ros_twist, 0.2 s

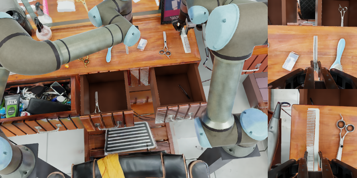R 576 -344 256, -1 0 -100, -3 100 0, 28. L 542 -44 283, 0 0 -100, -1 100 0, 11. Camera -260 -21 1334, 45 -3 -89, -11 -99 -2

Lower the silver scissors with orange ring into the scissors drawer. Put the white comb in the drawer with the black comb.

right_twist: {linear: {x: 0.000, y: 0.001, z: 0.101}, angular: {x: 0.00, y: 0.00, z: 0.00}}
right_gripper: {position: 0.000}
left_twist: {linear: {x: -0.001, y: 0.003, z: 0.008}, angular: {x: 0.00, y: 0.00, z: 0.00}}
left_gripper: {position: 0.001}
